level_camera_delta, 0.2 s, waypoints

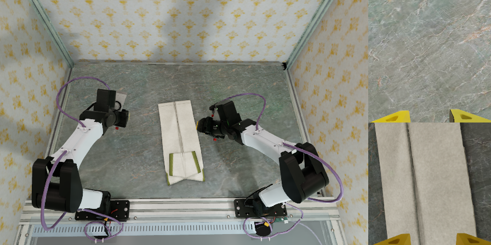R 101 885 446, -55 76 36, 81 58 1, 30. L -237 855 485, 9 83 55, 98 3 -20, 25. Camera 987, 2 88 47, 100 -3 0

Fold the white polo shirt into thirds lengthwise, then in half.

R544477517506507485501 L540513489499520499499
